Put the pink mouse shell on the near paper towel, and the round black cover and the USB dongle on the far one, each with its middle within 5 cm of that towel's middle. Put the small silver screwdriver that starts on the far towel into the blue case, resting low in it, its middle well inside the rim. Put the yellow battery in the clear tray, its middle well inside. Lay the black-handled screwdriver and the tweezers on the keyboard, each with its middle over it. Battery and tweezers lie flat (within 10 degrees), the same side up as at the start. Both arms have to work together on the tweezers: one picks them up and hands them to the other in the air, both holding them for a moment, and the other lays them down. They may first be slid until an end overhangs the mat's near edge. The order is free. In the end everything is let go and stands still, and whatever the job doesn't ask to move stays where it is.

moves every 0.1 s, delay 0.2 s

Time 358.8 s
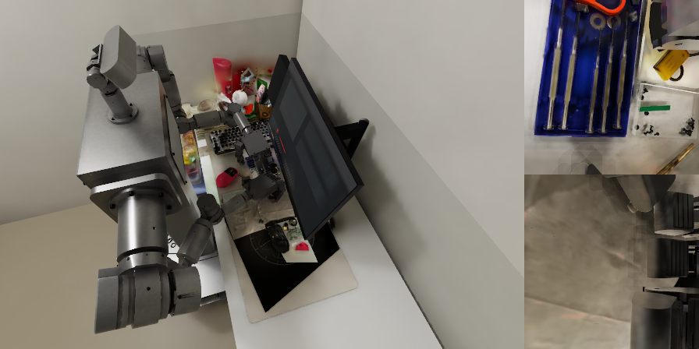C555 R512741392526597503404526487000e433697297 L492736425474596494579518442098e411699461

R498494495500500502523
R498493495500500502516
R499496497500500501507
hold
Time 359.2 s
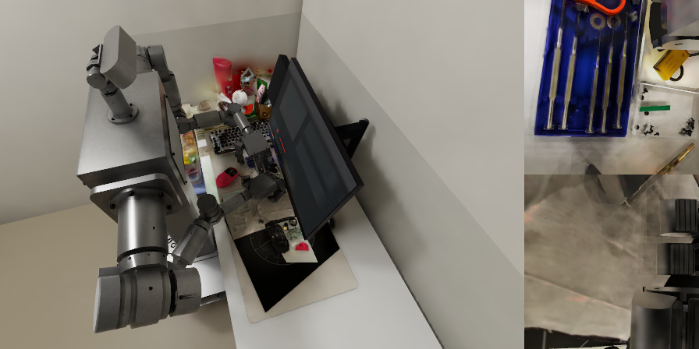C555 R511737390524597503404524487025e429696296 L492736425474596494579518442098e411699461

hold
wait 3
R498500499 L500498500
R497500498 L500496500
R497500497 L500495500
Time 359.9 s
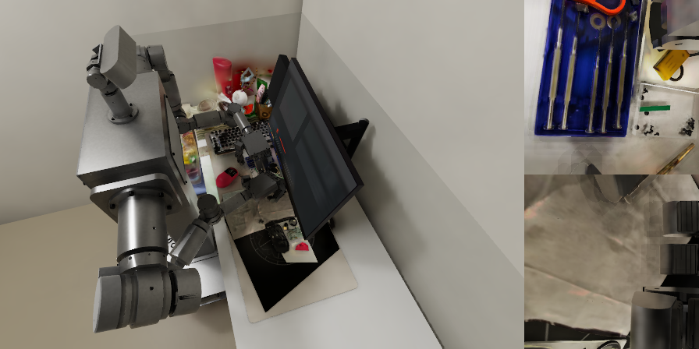C555 R511736389523597503404523487028e427695296 L492736425474596494579518442098e411699461

R497500497 L500495500
R498500498 L500496500
L500498499
L499499497
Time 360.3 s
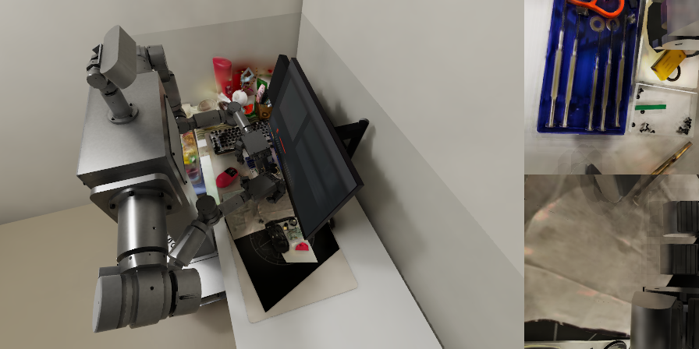C555 R510737388523597503404523487028e426695295 L492735425474596494579518442098e411699461

L499499496
L499500497
L499500497
L500499498
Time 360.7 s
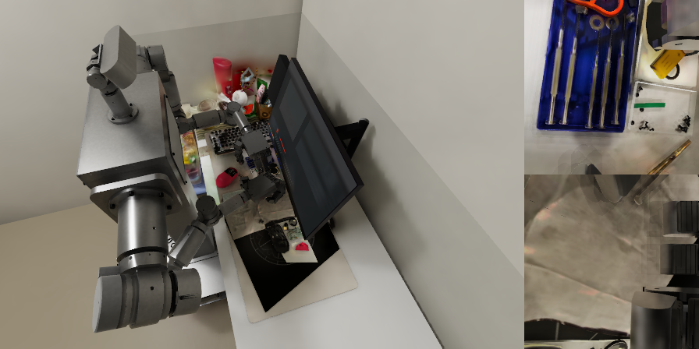C555 R510737388523597503403523487028e426695295 L491735425474596495579518442098e410700461

L500500499
L500501500
L501502500
L500502500
L500502500
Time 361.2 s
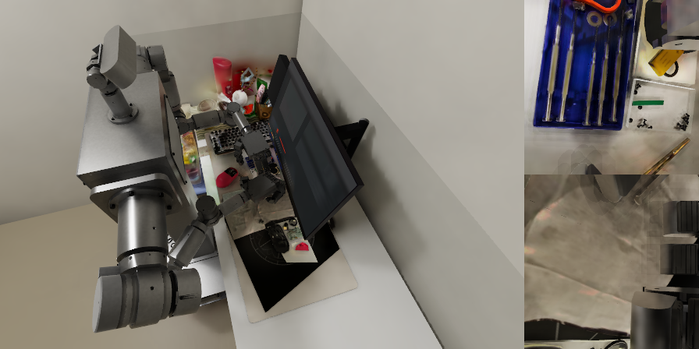C555 R510737388523597503403523487028e426695295 L491735424474596495579519442098e410700461

L500502499
L500502500
L501501500
L501502500
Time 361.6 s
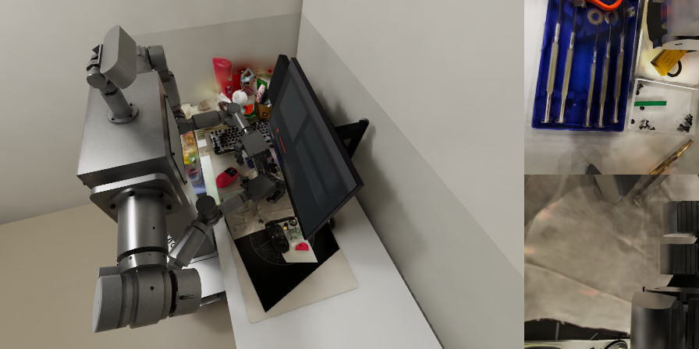C555 R510737388523597503403523487028e426695295 L491736424474596495579518442098e410700460

L500503500
hold
hold
hold
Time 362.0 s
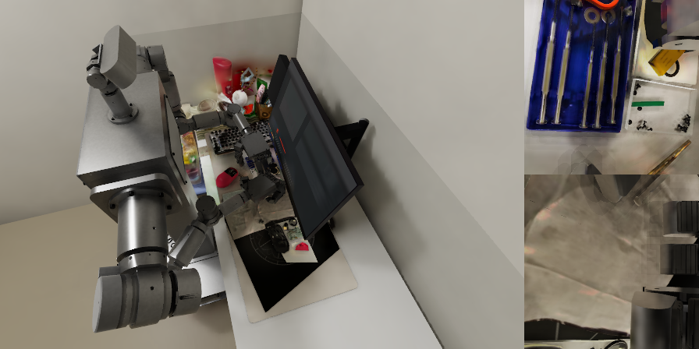C555 R510737388523597503403523487028e426695295 L492736423474596494579518442098e410700460

hold
L500496500
L500491500
L500494498
L500499497
L500500496
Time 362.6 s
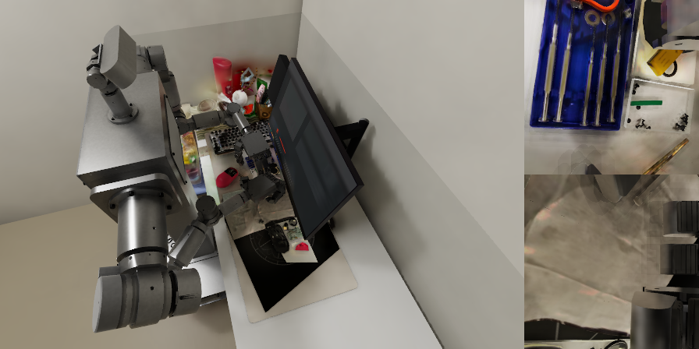C555 R510737388523597503404523487028e426695295 L491735424474596494579518442098e410700460

L500499497
L500499497
L500500498
L501500499
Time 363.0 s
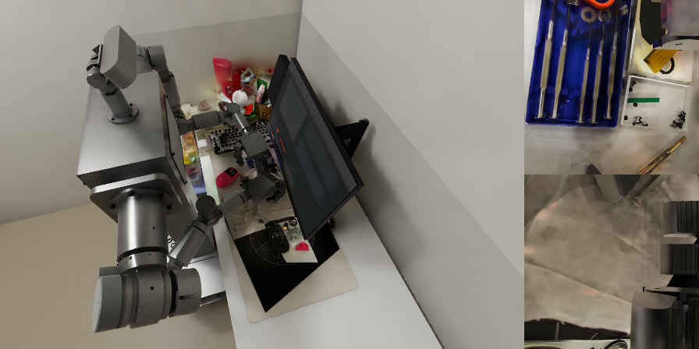C555 R510737388523597503404523487028e426695295 L491735422474596495579518442098e410700460

L500501499
L500502499
L500502500
L500501500
L500501500
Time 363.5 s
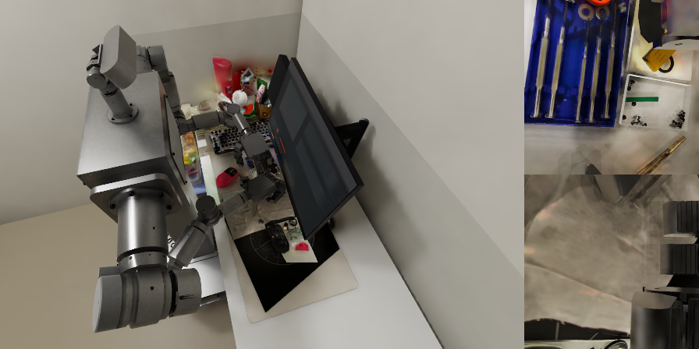C555 R510737388523597503404523487028e426695295 L491735422474596495579518442098e410700459

L501502500
L501502500
L500502500
L500502500
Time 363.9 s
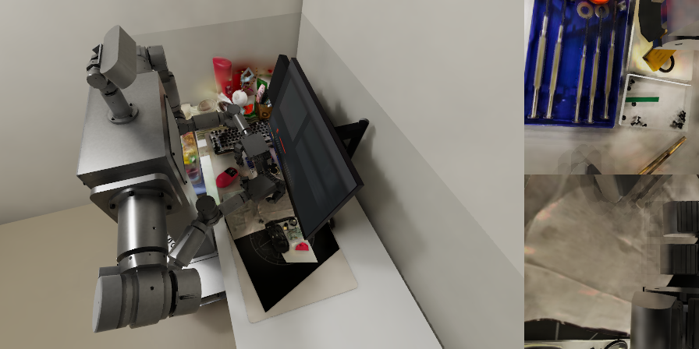C555 R510737388523597503404523487028e426695295 L491736422474596494579518442098e410700459

hold
hold
hold
hold
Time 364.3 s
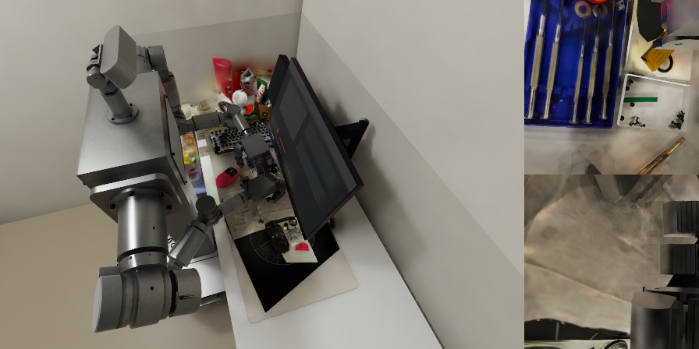C555 R510737388523597503404523487028e426695295 L491736421474596494579518442097e410700459

R500501500
R500502499
R501502498
R501502499
R500502500500500500495
R500502500500500500495
R500502500
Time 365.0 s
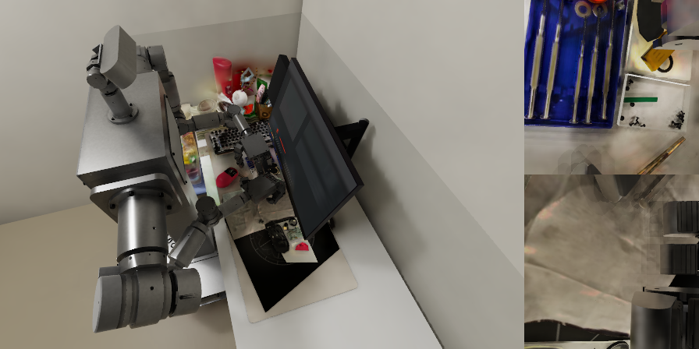C555 R509737388523597503404523487027e426696295 L491736421474596494579518442097e410700459

R500502500
R500502500
R500502500500500500495
R500503500500500500495
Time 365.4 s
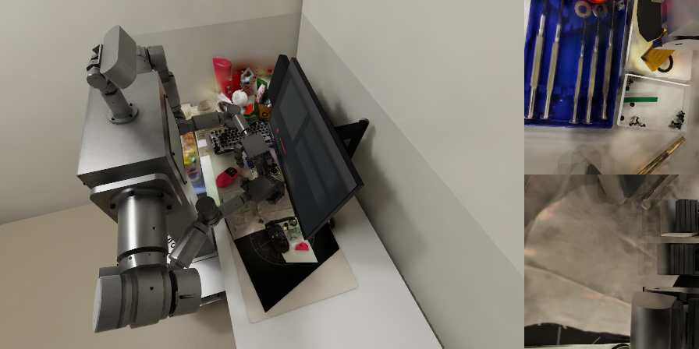C555 R509738388523597503404523487023e427696294 L491736421474596494579518442097e410700459

R500503499
R500502499
R500502500
hold
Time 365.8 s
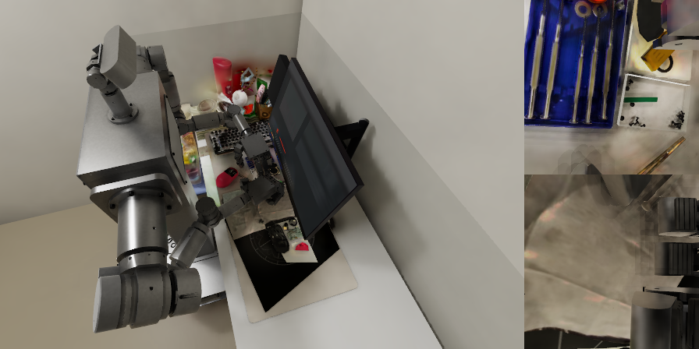C555 R509739388522597503403523487017e428696294 L491736421474596494579518442097e410700459

hold
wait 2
R501500499 L500498500
R502500499 L500496500
R501500499 L500496500
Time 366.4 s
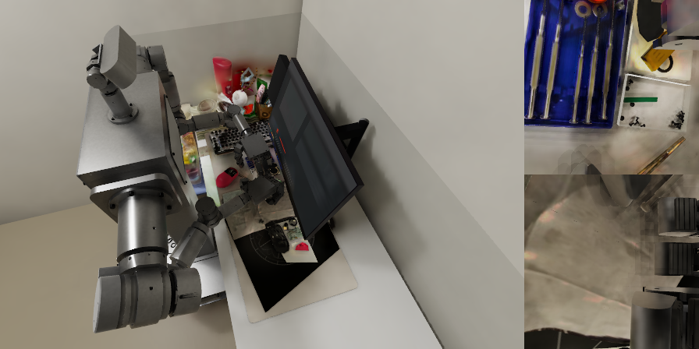C555 R509739388523597503404523487016e428696294 L491736421474596494579518442097e410700459

R501500498 L500496500
R501500498 L501497498
R501499499 L501499497
R501500499 L501500497
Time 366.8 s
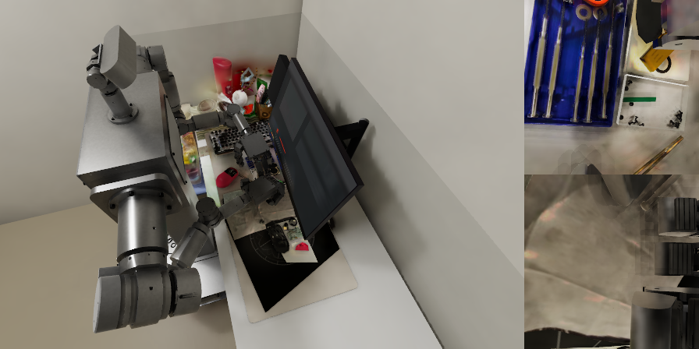C555 R510739388523597504404523487016e428697294 L491735422474596494579518442097e410700459

R501500499 L501499497
L501499497
R501500499 L501500497
L501500497
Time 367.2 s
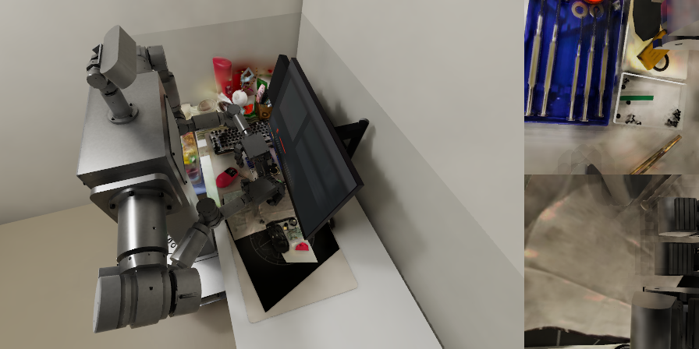C555 R510739387523597504404523487017e428697294 L491735421474596495579519442097e410699459

hold
L500501500
L500502500
L500502500
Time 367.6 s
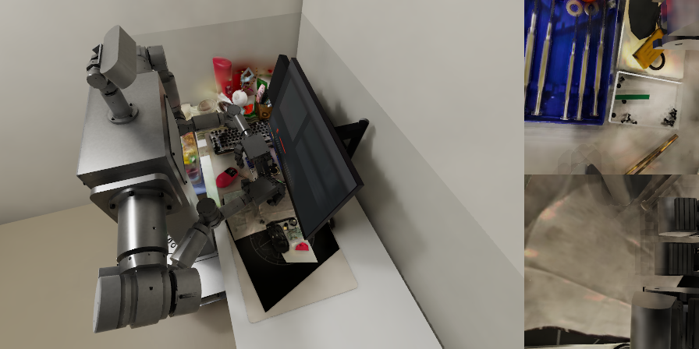C555 R510739387523597504404523487017e428697294 L492735420474596495579519442097e410699458

L500501500
L500502499
L500502500
L500502500
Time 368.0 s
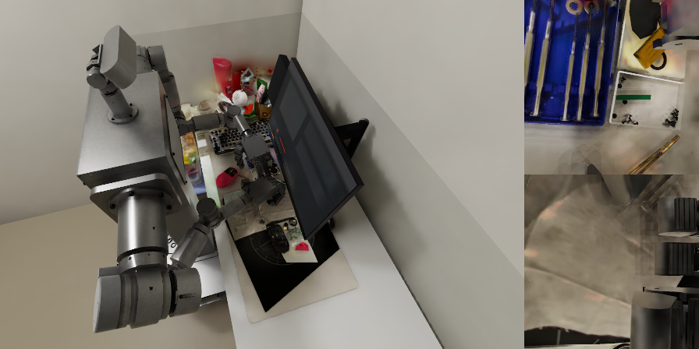C555 R510739387523597504404523487017e428697294 L492736420474596494579518442097e410699458

hold
hold
hold
hold
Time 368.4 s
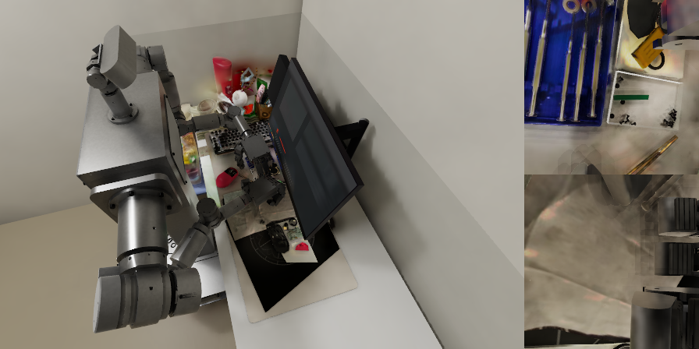C555 R510739387523597504404523487017e428697294 L492736419474596494579518442097e410699458

R500497500 L500497500
R500494500 L500493500
R501496500 L501495499
R502499499 L502499498
R502500498 L502500498
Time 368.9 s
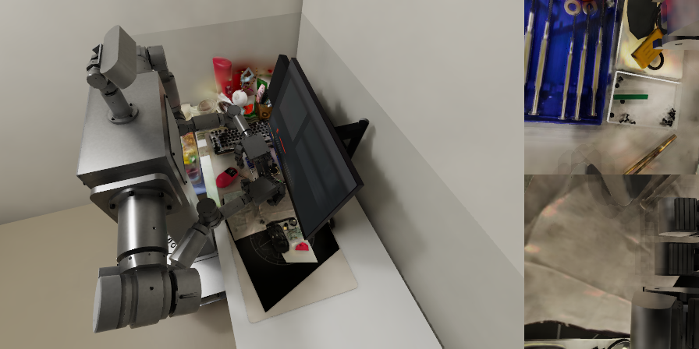C555 R511738386523597503404523487017e427696293 L492735419474596494579518442097e410699458

R502499498 L501499498
R502499499 L501499498
R501500500 L501500499
R500501500 L501501500
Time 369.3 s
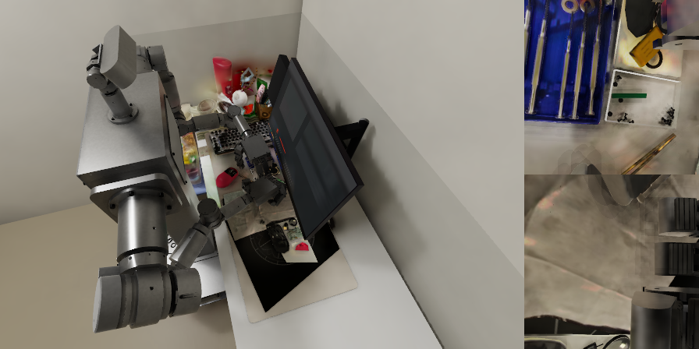C555 R512738386523597503404523487017e427696293 L492735419473596495579519442097e410699458

L500502500
R500501500 L500502499
L500502499
L500502500
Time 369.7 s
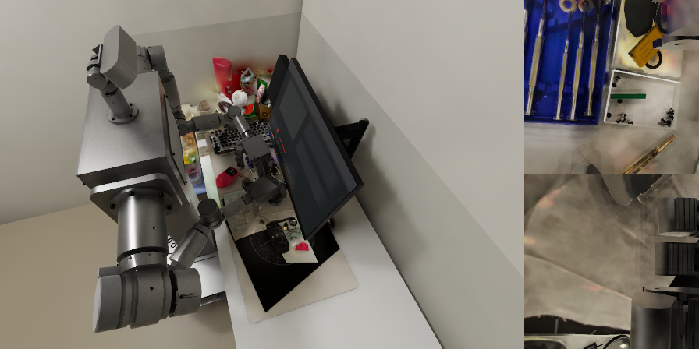C555 R512738386523597503404523487017e427696293 L492736419473596494579519442097e410699457

L501502501
L501502500
hold
hold
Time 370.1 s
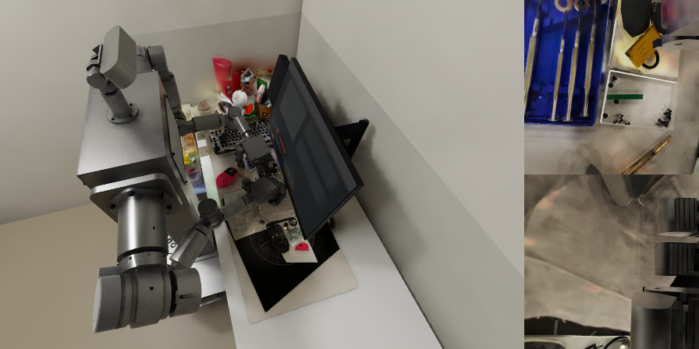C555 R511738386523597503404523487017e427696293 L493736418474596494579518442096e410699457

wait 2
R500501500
R500502500
R500502500
R500503500
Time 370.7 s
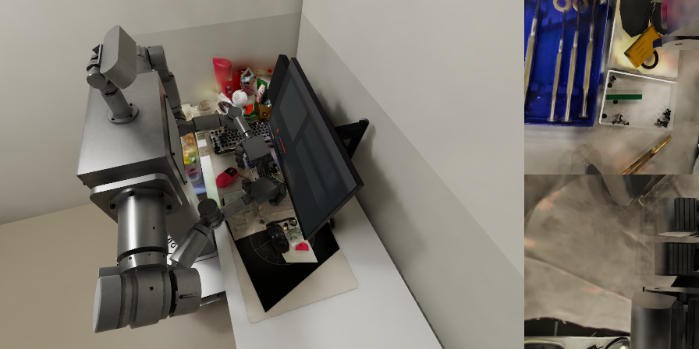C555 R511738386523597503404523487017e427696293 L493736418474596494579518442096e411699457

R500503500
R500502500
R500502500
R500502500500500500495
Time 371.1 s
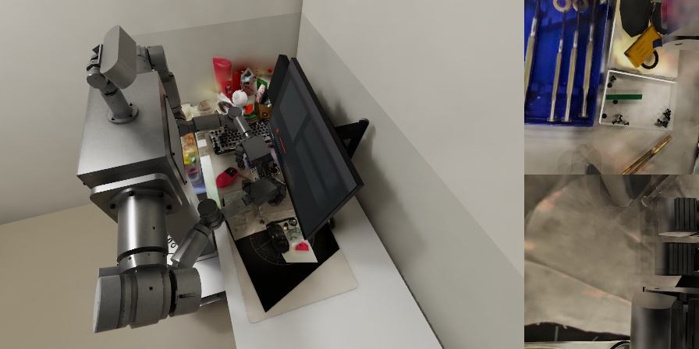C555 R511739386523597504404523487017e428697293 L493736418474596494579518442096e411699457

R499502499500500500495
R499502499499500500493
R499502500499500500494
hold
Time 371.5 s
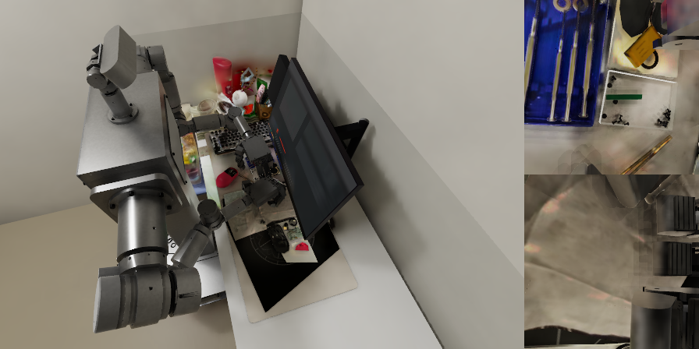C555 R511740386523597503404523487006e429697293 L493736418474596494579518442096e411699457

hold
hold
hold
hold
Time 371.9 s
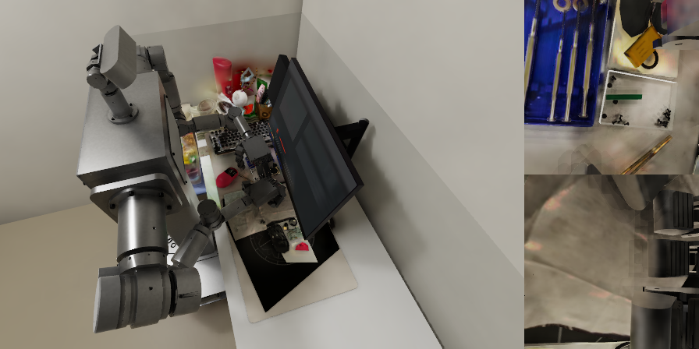C555 R511741386523597502404523487000e429697293 L493736418474596494579518442096e410699457

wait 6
L498495502
L497490504
L496488503
L497488503500499499500
L498491502
R500499500 L496493501500497499507
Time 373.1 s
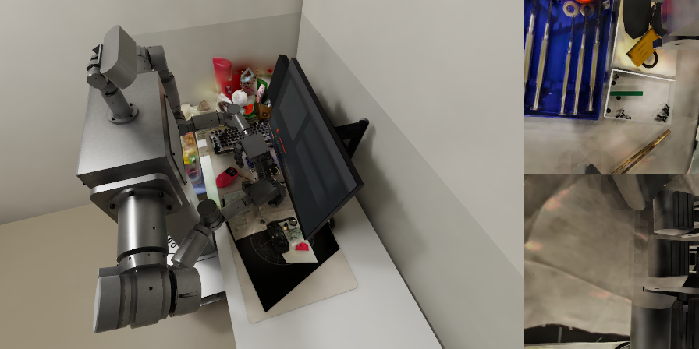C555 R511741386523597502404523487000e429697293 L491733419474596495579518442097e409700458

R500497500 L494494501500496498507
R500497500 L493495501500496498500
R500497500 L493495501501496498500
R500497500 L495496501501496498500
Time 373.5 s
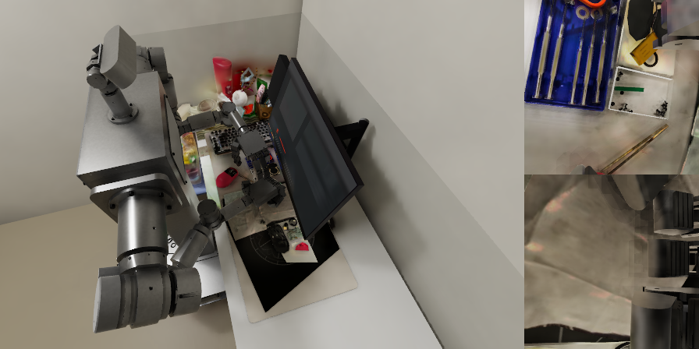C555 R511740386523597502404523487000e428697293 L490730420476597494582517445102e405700457

R500497500 L495496501500497498500
R500497500 L495496501500497499500
L497497500
R501498500 L497498500500498499500
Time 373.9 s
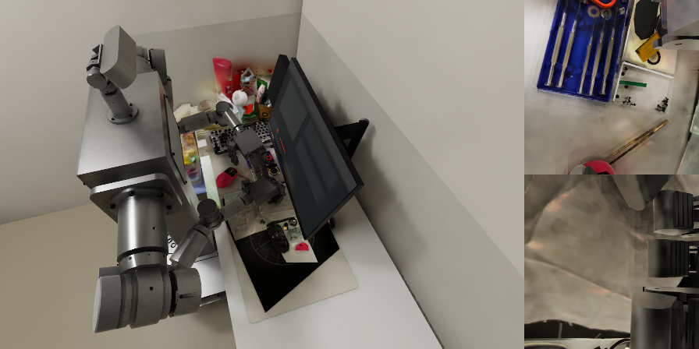C555 R511739386523597502404523487000e427697293 L487728421479598494585515450102e399701454

R501498500 L496497500500497498500
R500498500 L496497500500497499500
L497498500500498499500
R500498500 L498499500500498499500
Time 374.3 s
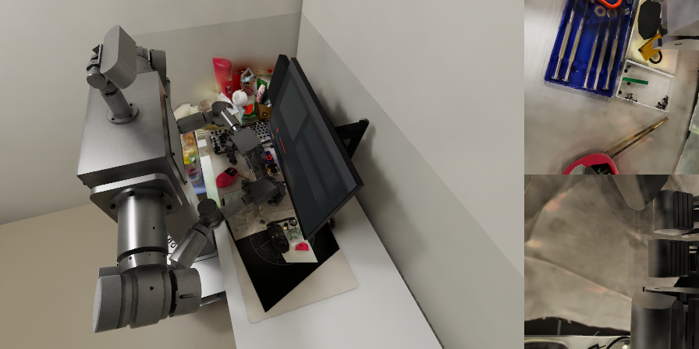C555 R511739386523597503404523487000e427696293 L485727421481598493587514453102e396701453

R500498500 L497499500
L498498500500498499500
R500499500 L498498501
R501498500 L498498500500498499500
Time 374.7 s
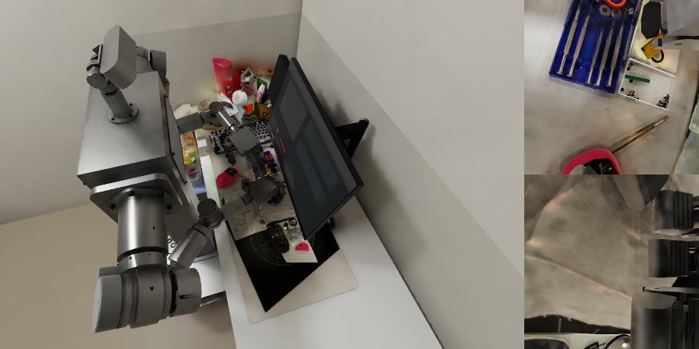C555 R511738386523597502404523487000e426696293 L484727421482598493589513456102e393701451

L498498500
R500498500 L498499500
L498499500500499499500
Re503502497 L498498500500498499500
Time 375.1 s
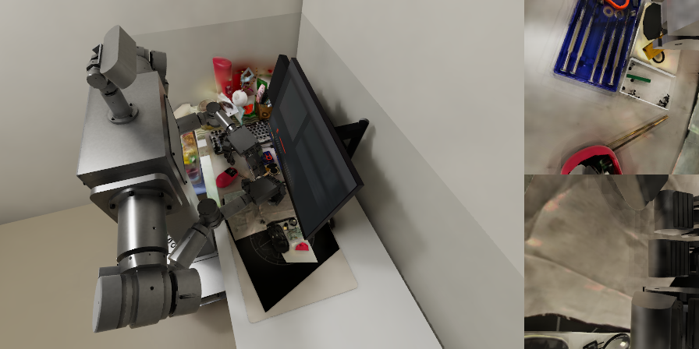C555 R511737386523597503404523487000e426696294 L483726421483598493590512458102e390700450

R500499500e503502497 L498498500
R501498500 L498499500500498499500
R501498500 L498499500
L498499500
